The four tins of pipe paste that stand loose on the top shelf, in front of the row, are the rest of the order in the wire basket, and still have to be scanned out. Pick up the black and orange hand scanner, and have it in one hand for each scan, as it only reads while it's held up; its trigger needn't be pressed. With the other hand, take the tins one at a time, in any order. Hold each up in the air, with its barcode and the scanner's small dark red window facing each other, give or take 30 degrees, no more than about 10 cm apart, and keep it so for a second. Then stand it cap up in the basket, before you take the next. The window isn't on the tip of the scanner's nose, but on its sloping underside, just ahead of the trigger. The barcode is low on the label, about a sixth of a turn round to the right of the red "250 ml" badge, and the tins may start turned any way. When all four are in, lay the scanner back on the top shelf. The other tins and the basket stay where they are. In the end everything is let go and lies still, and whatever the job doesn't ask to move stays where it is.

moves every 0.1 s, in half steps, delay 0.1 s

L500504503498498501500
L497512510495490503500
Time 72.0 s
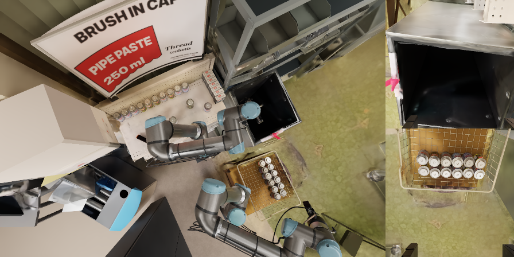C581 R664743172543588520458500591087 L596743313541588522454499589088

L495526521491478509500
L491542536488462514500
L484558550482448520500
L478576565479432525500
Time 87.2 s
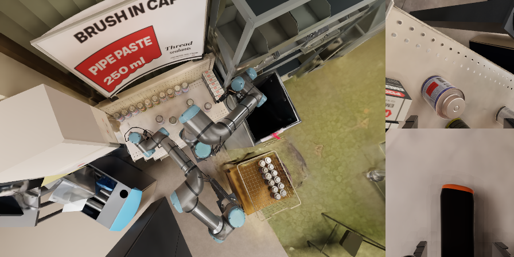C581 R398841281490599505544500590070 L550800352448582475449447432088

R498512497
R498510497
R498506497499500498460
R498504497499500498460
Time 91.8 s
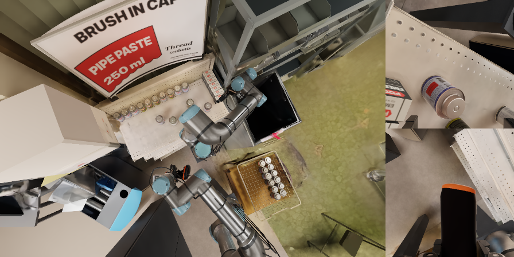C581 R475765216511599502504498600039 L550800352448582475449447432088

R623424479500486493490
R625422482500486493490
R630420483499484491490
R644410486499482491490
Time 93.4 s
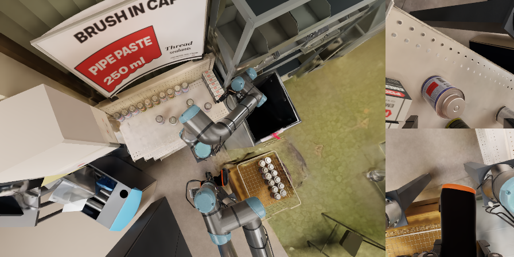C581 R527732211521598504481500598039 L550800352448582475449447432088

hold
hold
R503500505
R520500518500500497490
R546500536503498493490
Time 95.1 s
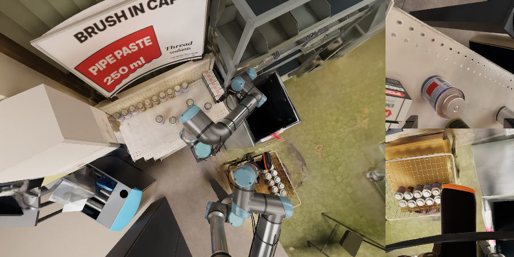C581 R590728230549587502479510597039 L550800352448582475449447432088

R721470434470508472490
R730466410465510471490
R728462386459512473490
R712462374458514476490
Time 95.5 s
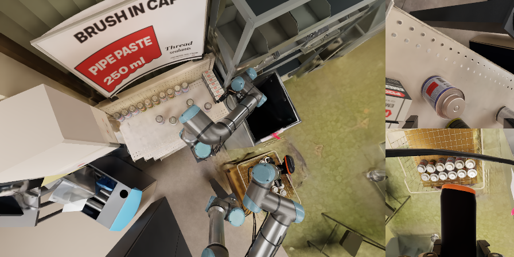C581 R620724222561579489485525596039 L550800352448582475449447432088

R684464369459514480490
R652468375462514485490
R617474392467512489490
R581480418475510493490
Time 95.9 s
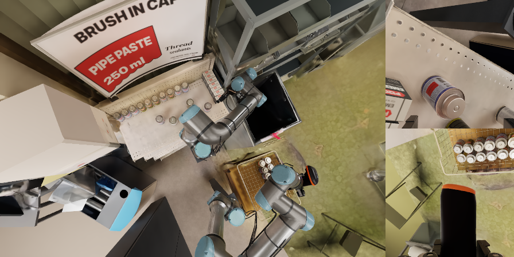C581 R640720209566571475492540591039 L550800352448582475449447432088

R551488447483506497490
R528494470492504499490
R514498485
R508500494
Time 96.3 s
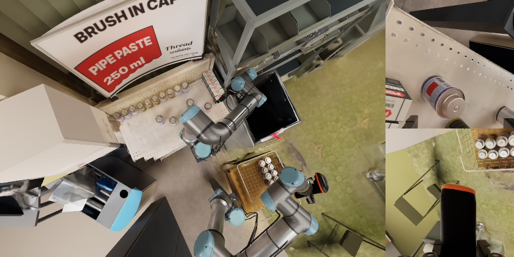C581 R648717201566567467496547588039 L550800352448582475449447432088

R503502498
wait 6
L497504500500500497500
L490512500504500492500
L477526499509500481500
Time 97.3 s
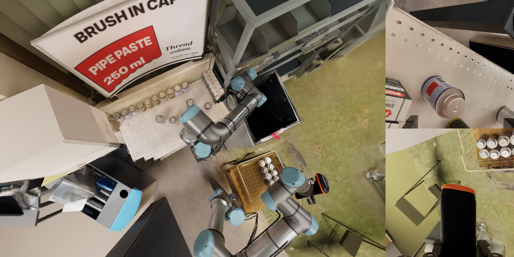C581 R648718200566567466496548588039 L550800352449582475449448432088

L463540497516502471500
L449552494522504462500
L440560491529504455500
L431562490534506451500
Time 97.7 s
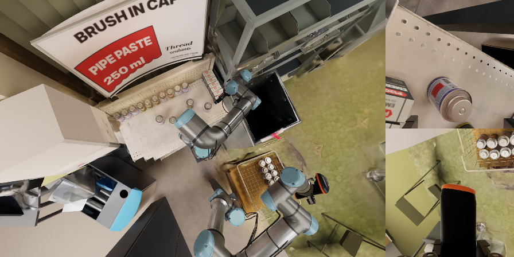C581 R648718200566567466496548588039 L546805351459590482442459429088

L430562488538508451500
L431558485540508452500
L435550485539508458500
L445542485536508464500
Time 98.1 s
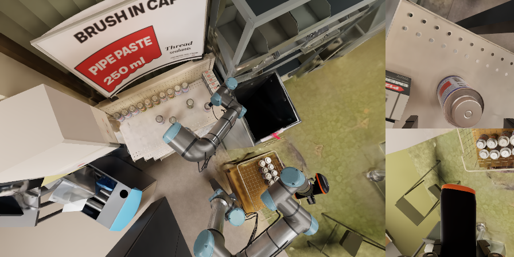C581 R648718200566567466496548588039 L538811350476597495435480427088

L457530489527506473500
L471520491517504483500
L484510494510502490500
L490506497507500495500
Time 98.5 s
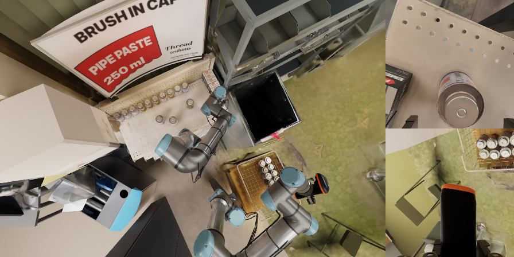C581 R648718200566567466496548588039 L533816349488599508432498427088

L496502498
hold
hold
hold
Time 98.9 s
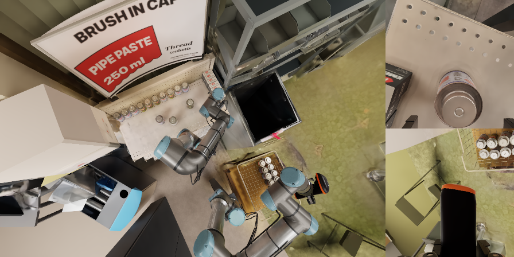C581 R648718200566567466496548588039 L532816348490599510432500427088

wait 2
L500512500496500498500
L500524500494500495500
L500536500493500493500
L500542500491502491500
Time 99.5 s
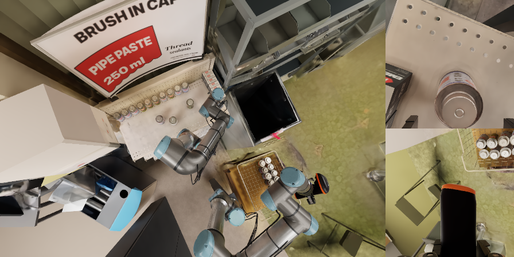C581 R648718200566567466496548588039 L532817348491599509432500427088

L500544500491502491500
L499540498493502493500
L500538497493500493500
L500534497494500495500
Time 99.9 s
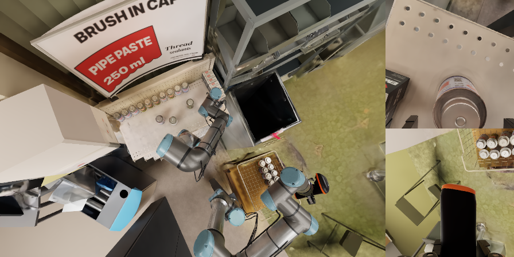C581 R648718200566567466496548588039 L532822348494600506431500427088

L500532497494500495500
L500530500494500495500
L500528500494500495500
L500526500495500496500
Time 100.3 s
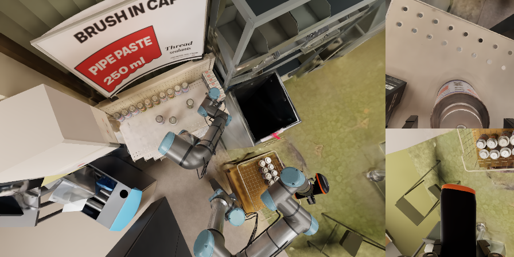C581 R648718200566567466496548588039 L532826348496600504431500427088

L500524500495500496500
L499522498
L499520498497500495500
L499518498
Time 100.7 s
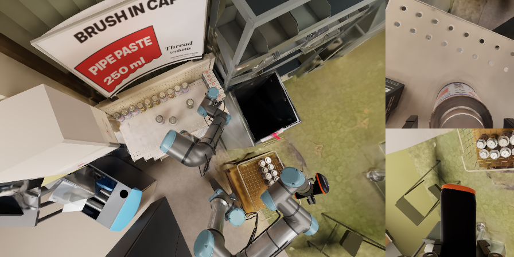C581 R648718200566567466496548588039 L532829348498600502432500427088

L499516498
L500514500
L500512500496500498500
L500510500
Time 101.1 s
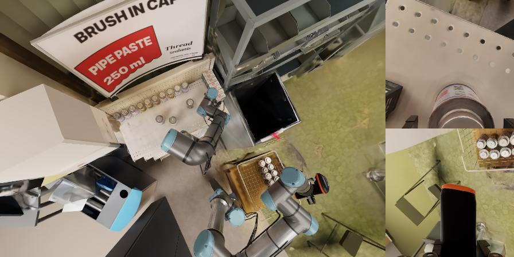C581 R648718200566567466496548588039 L532831348499600501432500427088

L500508500
L500508500
L501506502
L501508502
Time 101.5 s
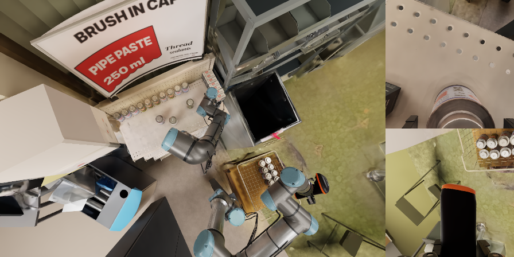C581 R648718200566567466496548588039 L532832348500600500432500427088

L500508500
L500508500
L500508500
L500510500
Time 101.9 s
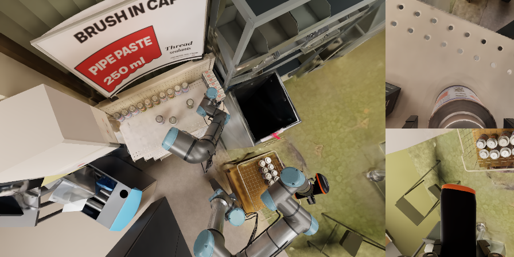C581 R648718200566567466496548588039 L532832348500600500432500427088

L500508500
L500506500500500500460
L499502498500500500460
L499500498500500500460
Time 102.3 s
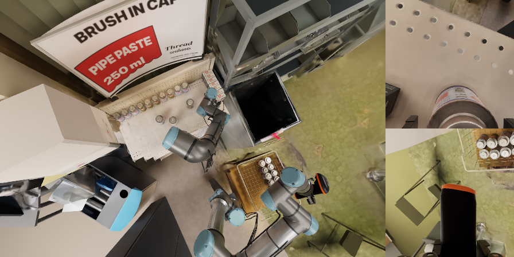C581 R648718200566567466496548588039 L532833348500600500432500427088

hold
L500498500500500500460
L500496500500500500460
L500496500500500500460
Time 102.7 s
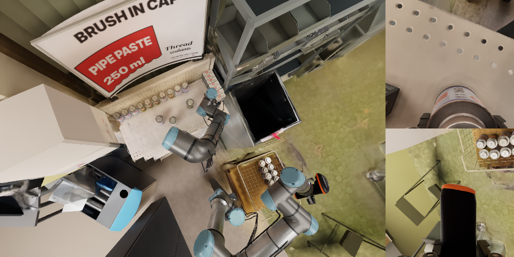C581 R648718200566567466496548588039 L532833348500600500432500427065

L500496500500500500460
hold
hold
hold
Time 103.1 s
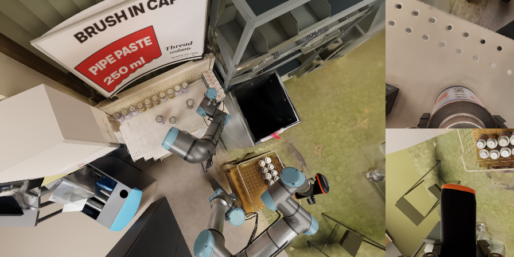C581 R648718200566567466496548588039 L532833348500600500432500427065

L501456502
L501414502
L501374502
L500348500
L514336502
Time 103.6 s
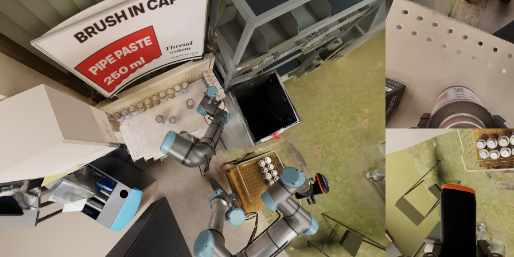C581 R648718200566567466496548588039 L532825348500600500432500427065

L528332505500498500490
L558344513
L584356521
L609374528500496500490
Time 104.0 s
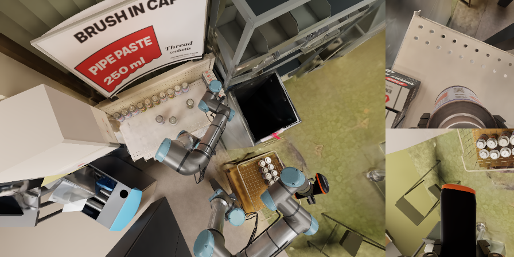C581 R648718200566567466496548588039 L536805349500600500432500427065

L625386531
L638396535
L643402536500496500490
L610428527
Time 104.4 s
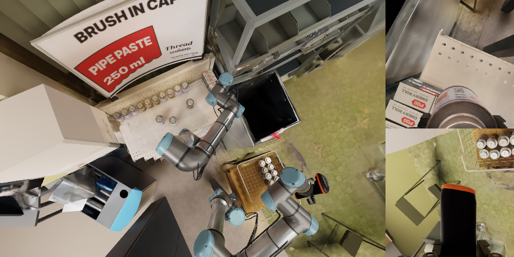C581 R648718200566567466496548588039 L550790353500600500433500426065

L574452518
L543474509
L521488505
L510496503
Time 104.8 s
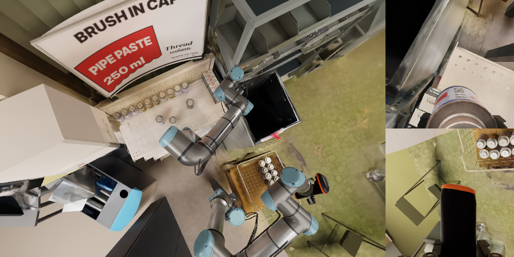C581 R648718200566567466496548588039 L560783355500600500434500425065

L504500502
hold
hold
L514500495499500498490
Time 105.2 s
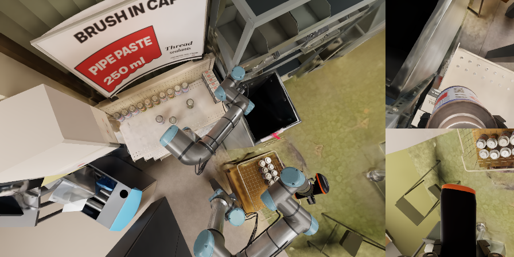C581 R648718200566567466496548588039 L562783356500600500434500425065

L553492477494500492490
L611482448487500482490
L679466407479500471490
L740446358468500462490
L703452375471500466490
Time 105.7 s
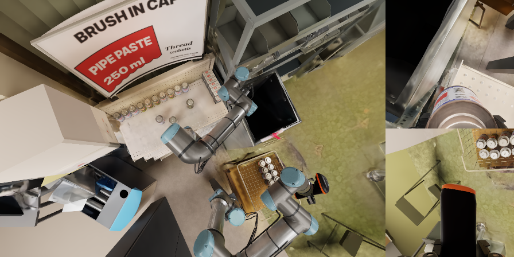C581 R648718200566567466496548588039 L573781350506600495434501425065

L732432330460502465490
L669446368470502475490
L701424313456504472490
L650440352466504480490
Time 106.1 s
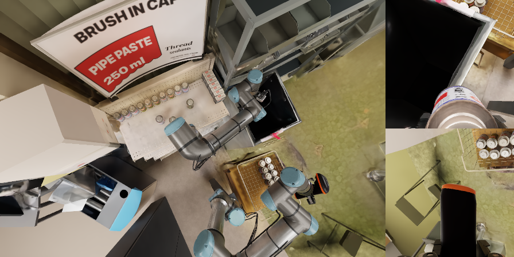C581 R648718200566567466496548588039 L600774333520596481434499425065

L678412288451506479490
L633430332461506483490
L653400266447510484490
L613420317457508489490
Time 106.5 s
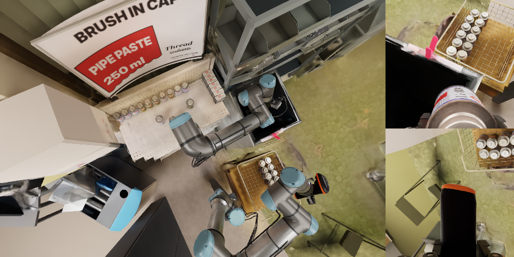C581 R648718200566567466496548588039 L620765311528589465432492427065

L621390257444512491490
L586412311457510494490
L585386258444516498490
L559410313458512500490
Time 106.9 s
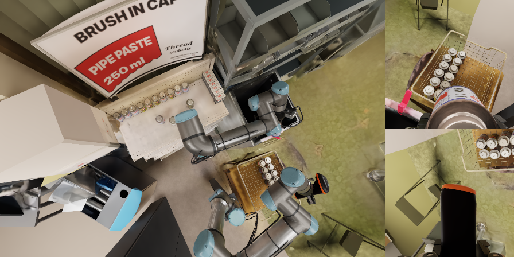C581 R648718200566567466496548588039 L634754285530579446429481433065

L551388272449518504490
L537374252444522511490
L525396298454518508490
L511392298455520512490
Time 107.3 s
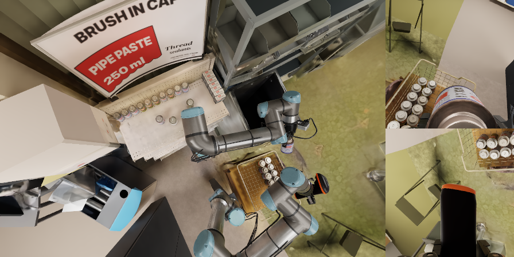C581 R648718200566567466496548588039 L641741259524566429425467443065

L500402324459518512490
L496418356467516512490
L495440400477512509490
L496462439486508505490
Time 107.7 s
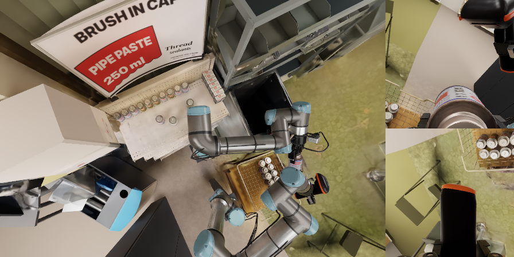C581 R648718200566567466496548588039 L642730237515554417423454456065

L498480470492504503490
L497490485
L498496494
L498498497
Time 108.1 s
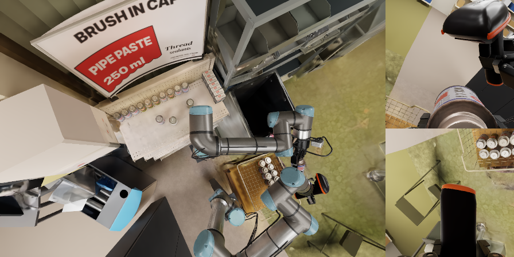C581 R648718200566567466496548588039 L642726232512551415423451460065

hold
hold
hold
hold
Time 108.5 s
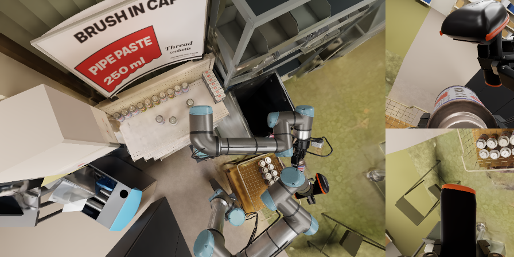C581 R648718200566567466496548588039 L642726231512550414423450460065

hold
hold
hold
hold
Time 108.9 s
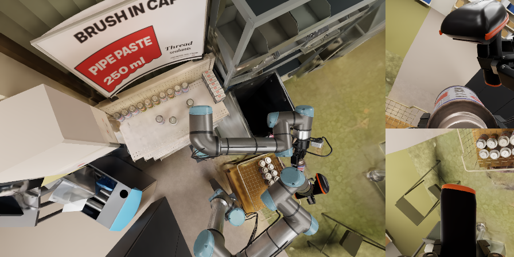C581 R648718200566567466496548588039 L641726231512550414423451460065

hold
hold
hold
L509512499502500499490
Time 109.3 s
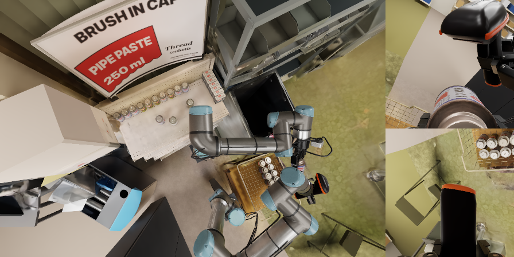C581 R648718200566567466496548588039 L641726231512550414423451460065

L530546494506502501490
L563602482514506502490
L597674468523510505490
L626748450532512507490
L605714457528510505490
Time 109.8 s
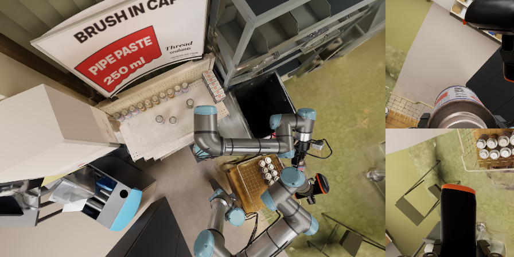C581 R648718200566567466496548588039 L648737230510555417422452459065

L613768444533514506490
L580704458525510504490
L590772443535514504490
L565712454527510503490
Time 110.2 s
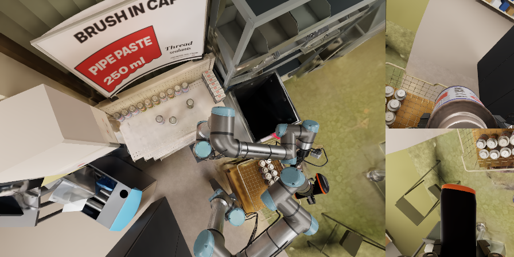C581 R648718200566567466496548588039 L661766224505565424421456457065

L570790440537514503490
L550726452528512502490
L549806441538516502490
L534738454530512501490
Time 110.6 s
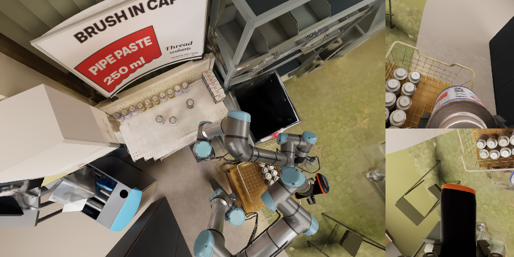C581 R648718200566567466496548588039 L670796218501575434419461455065

L524814444540518501490
L513742456530514501490
L497812451539518499490
L492740464532514500490
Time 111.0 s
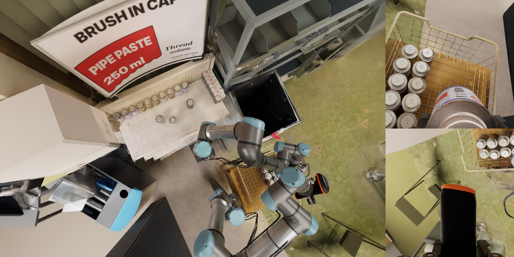C581 R648718200566567466496548588039 L674829212497584445417467455065

L473802463539518497490
L474730474530514498490
L454780476537518496490
L460712485529514496490
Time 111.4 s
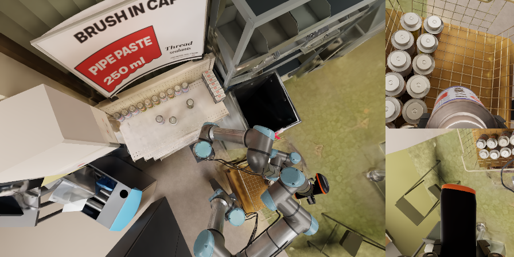C581 R648718200566567466496548588039 L672861207494591458414475457065

L441754490535518494490
L424772500539520492490
L434720503531516495490
L422722511533518494490
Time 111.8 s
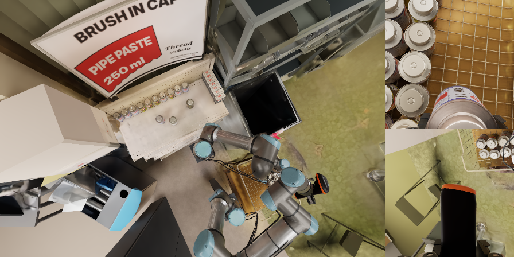C581 R648718200566567466496548588039 L666891206494596472410483460065

L421702517531518492490
L423682520530516494490
L435644519523514494490
L454596515515508497490
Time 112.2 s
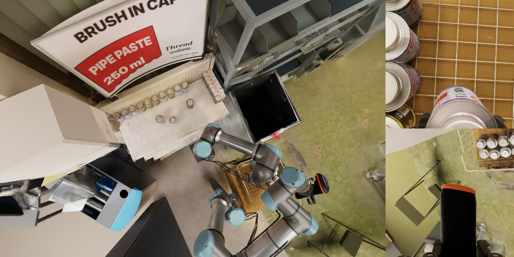C581 R648718200566567466496548588039 L657915207495599485407490465065

L471558511509506499490
L485530506
L491516504
L494508502
